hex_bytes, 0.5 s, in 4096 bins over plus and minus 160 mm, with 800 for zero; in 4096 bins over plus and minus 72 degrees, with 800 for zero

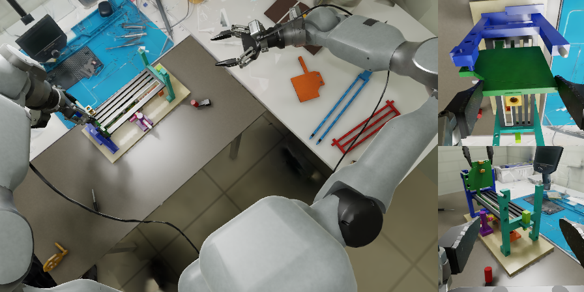R -11 861 508, -97 17 -16, -17 1 99, 80. L -357 865 334, 18 97 17, -71 1 70, 68. Camera 1074, 0 96 26, 100 0 0

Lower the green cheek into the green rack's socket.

80080080080080080034B81C80087D800800800B90
